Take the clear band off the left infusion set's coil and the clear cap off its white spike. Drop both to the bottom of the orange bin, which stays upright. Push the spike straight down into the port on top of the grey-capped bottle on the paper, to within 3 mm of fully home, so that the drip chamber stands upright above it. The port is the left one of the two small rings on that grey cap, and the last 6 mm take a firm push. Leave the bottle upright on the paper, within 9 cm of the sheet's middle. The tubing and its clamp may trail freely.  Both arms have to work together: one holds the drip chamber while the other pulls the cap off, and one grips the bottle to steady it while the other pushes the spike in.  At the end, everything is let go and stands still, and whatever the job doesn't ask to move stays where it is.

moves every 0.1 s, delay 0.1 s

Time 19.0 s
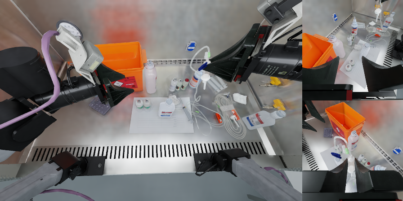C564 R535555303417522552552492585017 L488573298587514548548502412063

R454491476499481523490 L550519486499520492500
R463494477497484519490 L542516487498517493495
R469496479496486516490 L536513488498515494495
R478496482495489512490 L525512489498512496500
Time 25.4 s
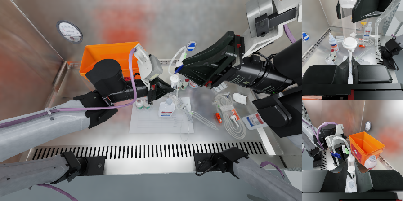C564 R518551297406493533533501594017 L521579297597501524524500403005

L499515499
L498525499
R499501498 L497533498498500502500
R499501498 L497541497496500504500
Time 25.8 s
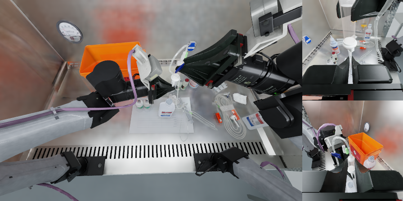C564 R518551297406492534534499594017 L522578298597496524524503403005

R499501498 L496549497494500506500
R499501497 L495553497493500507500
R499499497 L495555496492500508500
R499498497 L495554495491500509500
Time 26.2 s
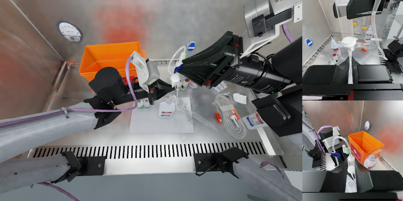C564 R518553298406494534534502594017 L522580299597491524524505403005

R499495496 L495553495491500510500
R500495496 L490551494490500510500
R500495496 L485551493490500511500
R500495497 L475547493490499511500
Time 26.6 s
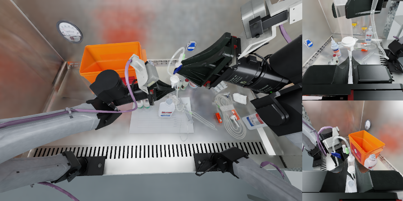C564 R518554297405495532532502595017 L522581298597490523523506403005

R500494499 L466542492490499511500
R502494502502502501490 L453527501491496510500
R503495505503503500490 L445506508494495508500
R503498506503503500490 L445492514495494507500
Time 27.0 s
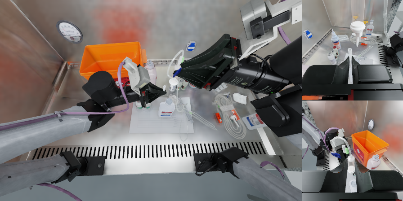C564 R517553295405494529529504596017 L510583300596498528528501404005

R503502505503503500490 L446488520495493507500
R502509504502502499490 L450486533496490507500
R502518503 L452480543497488506500
R502529504 L452488550497485507500
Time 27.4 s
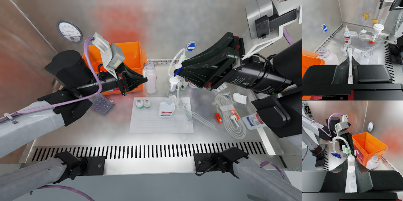C564 R517553295405493529529502596017 L493575311591505541541499409005

R502535504498502497490 L451497555496483507500
R503537503498502497490 L452511559494482508500
R503536503499502497490 L453522562492481509500
R503533503499502497490 L458525555492482508500
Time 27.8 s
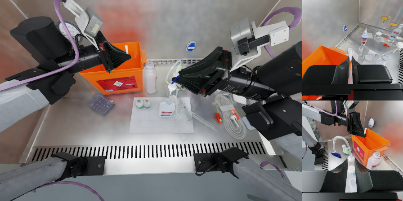C564 R517562295405494529529503596017 L478569330582509557557500418005

R503531503499502497490 L462523548493483507500
R504524503 L470522534493487506500
R504520503 L475521525493489505500
R503514504 L483522514494493504500
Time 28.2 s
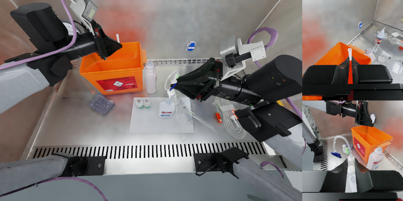C564 R517568295405496530530503595017 L470569343573513567568501427005

R503512504 L487523508494495504500
R503511504 L490524505494497503500
R503511504 L490523504494497503500
R503510504 L491523503493497503500
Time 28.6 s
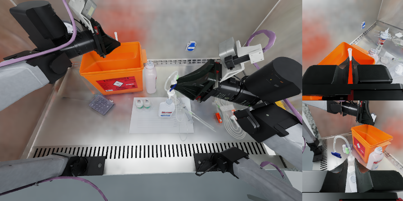C564 R517568295405495530530503595017 L469569344571513569569501428005

R503510504 L491522503494497503500
R502508503 L493519502495498502500
R501505502 L496514501496499501500
R501503502 L498512499497500501500
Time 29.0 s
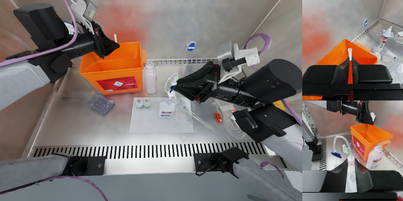C564 R518570295405497530530503595017 L467572345569517570571500429005

R501502502 L499510498
R501501502 L500508498
L500507498
L500507498
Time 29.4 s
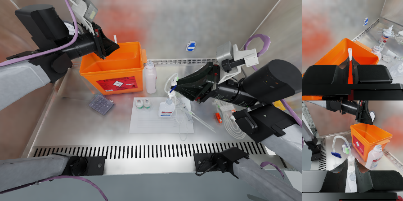C564 R518571295405497531531502595017 L467573345569518570571500430005

L500505498
L500503499
hold
hold
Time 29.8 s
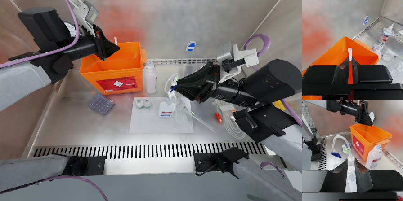C564 R518570295405497531531502595017 L467574345569518570571500430005

hold
L500500500500500500521
L500500500500500500521
L503500496500501500515
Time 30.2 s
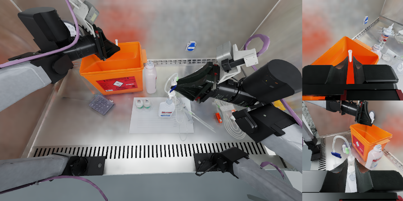C564 R518571296405497531531503595017 L467574345569519570571500430025

L505500491500502499500
L512500481501506499505
L518496472502509498500
L528489459505514496509
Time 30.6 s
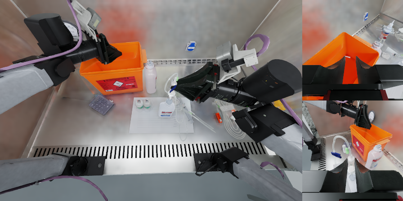C564 R518571296405497531531503595017 L466580342569522568571497429030

L537484449507518494507
L545488437507523494511
L548493431505524493507
L550502429504524493509
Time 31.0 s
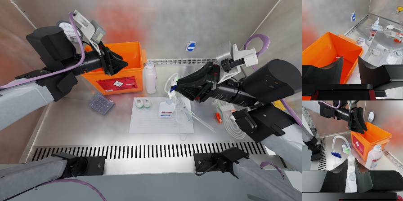C564 R518571296405497531531503595017 L477580326581515556557499418044

L549508430503524493506
L547517435502521494507
L545523439501519495500
L541529448500516496500
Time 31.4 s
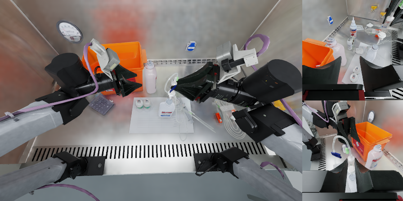C564 R518571296405497531531503595017 L493588306592509537537501407052

L537532458500512496500
L533536470498508498500
L529538476496506499500
L523528485497503499500
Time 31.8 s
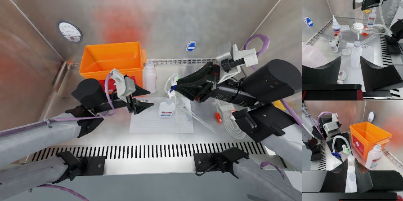C564 R518571296405497531531503595017 L504599295597505525525502403052

L518521489497502499500
L513512494
L511507495
L508501496
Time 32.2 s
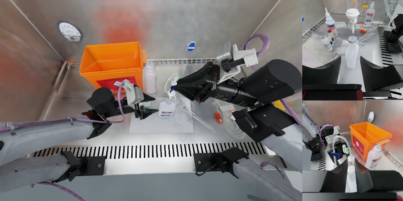C564 R518571296405497531531503595017 L508606294597506524524500403052

L506498495
L505496495
L506496495
L506496495
L506496495
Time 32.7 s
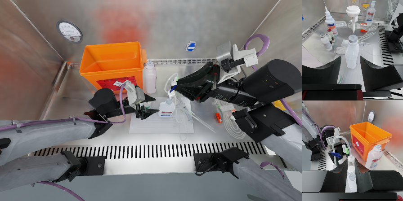C564 R518571296405497531531503595017 L508606293597506525525500403052

L504497496
L503498498
L502498499
hold
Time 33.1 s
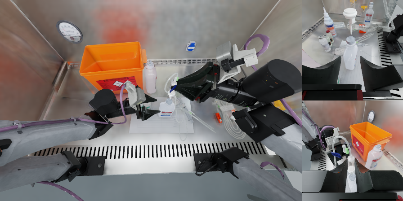C564 R518571296405497531531503595017 L509606292597505523524499403052

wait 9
R499501500 L505498502
R499502501 L510498503
R498506501 L520498506
R498509501 L527496510
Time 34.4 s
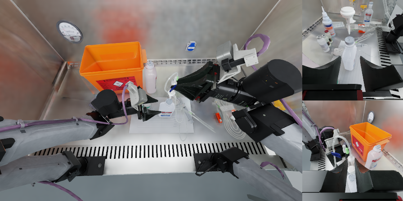C564 R518570296405496531531501595017 L512607292597506522523498403052

R498511500 L530496511
R498515499 L528496512
R498514498 L520498510501498500495
R499513498 L513498508500498500495
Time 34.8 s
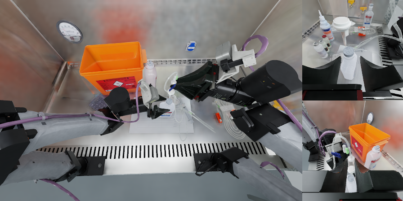C564 R518571297405496532532501595017 L521606295597505522522500402051

R499510498 L506499506500499500494
R499510498 L504499504
R499509497 L503499503
R499509497 L503498503
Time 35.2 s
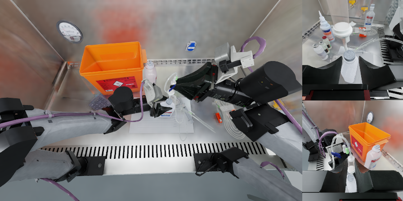C564 R518572297405496532532501595017 L522606295597505523523500403045

R499507498 L503498503500500500495
R500504499 L503498503500500500495
R500502499 L502499502500500500495
hold
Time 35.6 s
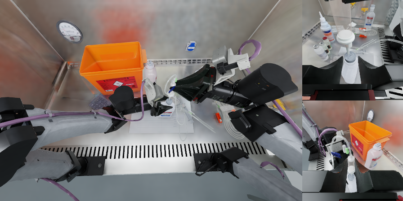C564 R518574297405497532532502595017 L523606296597505523523500403040

L501500501500500500460
L501500500500500500461
L500500500500500500472
L500500500500500500472
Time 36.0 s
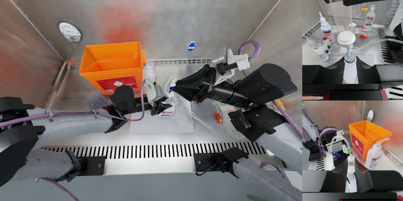C564 R518574297405497532532503595017 L523606296597505523523500403029

L500500500500500500472
hold
R499501499
R498502498
R498502498
R499502499
R500502499
R500502500
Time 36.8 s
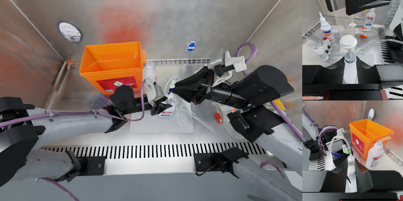C564 R518576296405498532532504595017 L523606296597505523523500403029

R500502500
R500502500
R500505500
R499506501499500500490
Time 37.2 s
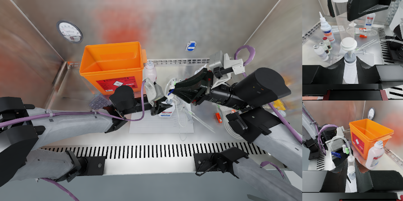C564 R518577296405497532532503595017 L523606296597505523523500403029

R499509500498499499490
R499511500497499499490
R499511499497499499490
R499513499496499499490
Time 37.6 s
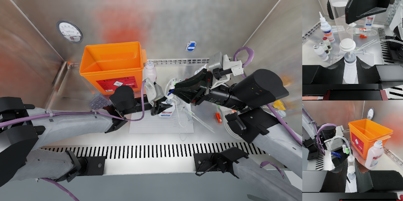C564 R518578297406497533533503594017 L523606296597505523523500403029

R499512498496498499490
R499513498496498499490
R499511498496498499490
R499509498496498499490
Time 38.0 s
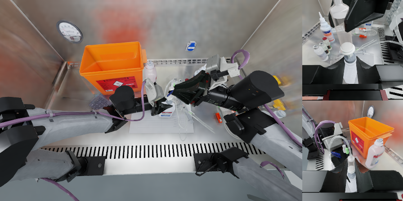C564 R518580297406498533533504594017 L523606296597505523523500403029

R499508498496498499490
R499507498497499499490
R499507498497499499490
R499507498497499499490
R499507498497498499490
R499507498497498499490
R500505498
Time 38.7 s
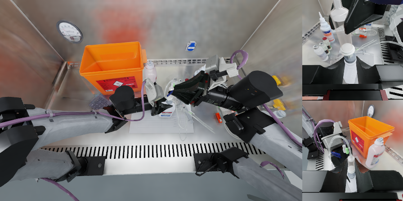C564 R518580297406498533533504594017 L523606296597505523523500403029

R500504498
R500503498
R500503498
R500502497
R499501497
R499502497
R499502498
R500501498
R500501497
R499501497
R499510497497499500490
R500519498496499499490
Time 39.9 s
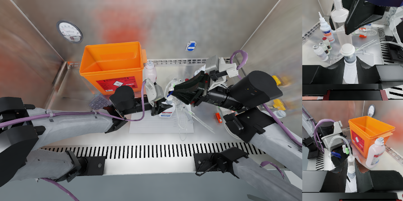C564 R518580297405498532532504595017 L523606296597505523523500403029

R500526497493499498490
R500532497491500497490
R500531497490500496490
R500536496488500496490
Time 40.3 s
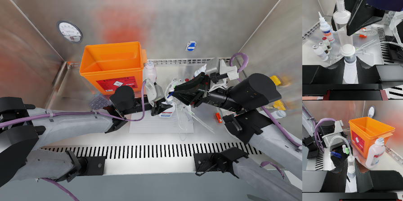C564 R518582296405498532532504595017 L524606296597505522522500402029

R500536496489499496490
R500539495488499495490
R500539495488499495490
R500542495487499495490
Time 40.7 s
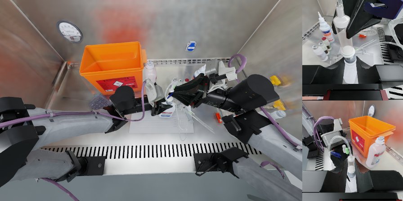C564 R518582296405497532532504595017 L524606296597505522522500402028

R500544494486499495490
R500547493485499494490
R500550493484499493490
R500552492483499493490
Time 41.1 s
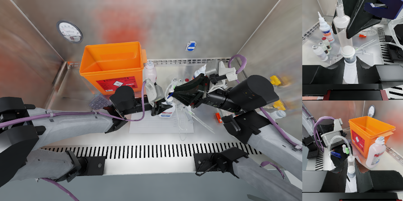C564 R518582296405497532532503595017 L524606296597505522522500403028

R501551492483499493490
R501551492484499493490
R500551492484499493490
R500551492484499493490
R501551492484499493490
R500551492484499493490
R500551492484499493490
R500551492483499493490
R501551492484499493490
R499526497492500496490
R498502502501500500490
R498497502502500500490
R498495502503500501490
R498495502
R498496502
R499496501
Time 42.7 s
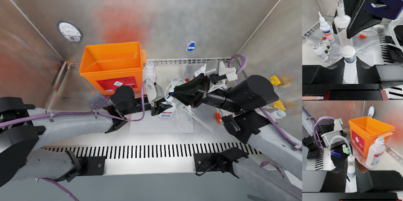C564 R518582296405496532532503595017 L524606296597505523523500403028

R499496501
R498496501502500500520 L500500500500500500520
R498496501502500500520 L500500500500500500520
R502495500502500500516 L496500499501500500519
R508489504505503501500 L493500496503502501500
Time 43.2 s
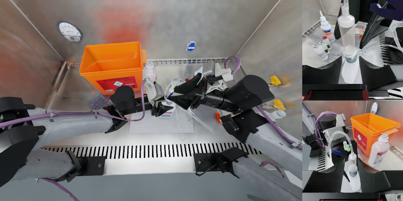C564 R517585295404499528528507596036 L523606296597505525525497403048

R518486502506504502500 L484499492503502501500
R527485500506505502500 L474498490503502501500
R535480498505505501505 L464492489504502501505
R539475497505503501505 L460487488504503501505
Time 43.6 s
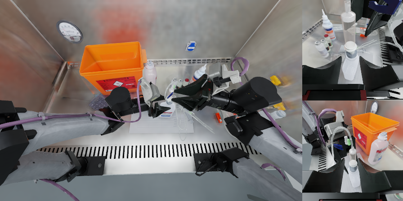C564 R524584294405499530530507595037 L517605296596505527528497404051

R539469498506502501508 L460484484503505501500
R537466498506500501505 L462482483504506501500
R528466498506499500505 L471487483504507501500
R520465498508499500500 L479492484504507501500
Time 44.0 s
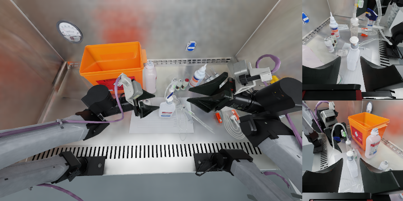C564 R537580293405498532531510594045 L505597294596504529529497404053

R510470499509500500500 L488501486503507502500
R506476502508501500500 L493507489502506503500
R504478505507503500500 L495508491502506503500
R504479507507505500500 L496508492502505502500
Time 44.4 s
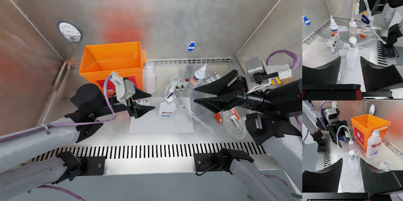C564 R539578291404498527526509596047 L503596292596504527527496404053

R504479508508506499500 L496507492503505502500
R504479509509506499500 L496507492503505502500
R504482509510506499500 L497504494503504502500
R503489509507505500500 L499501496503503501500
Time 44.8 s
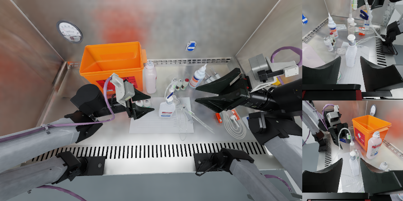C564 R539575291404497527527506596047 L502597291597505524524497403053

R503494507504504500500 L499500497
R502497504
R501499502
hold
